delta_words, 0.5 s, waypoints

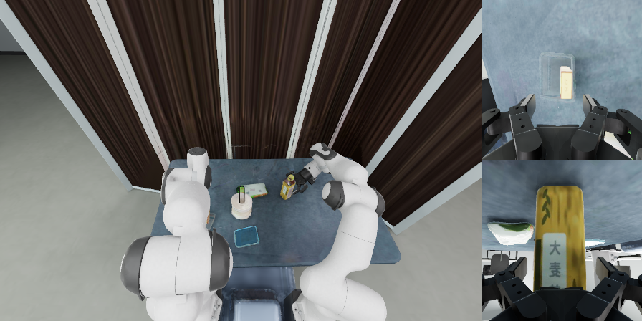R 290 1029 696, -80 42 -44, 48 0 -88, 85. L -196 901 533, -8 99 -9, 19 11 98, 60. Camera 1120, 0 75 67, 100 0 0

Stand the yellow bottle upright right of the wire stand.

R right 53 up 32 away 29 tipaway 0 open 1 L right 0 tipaway 0 open 1
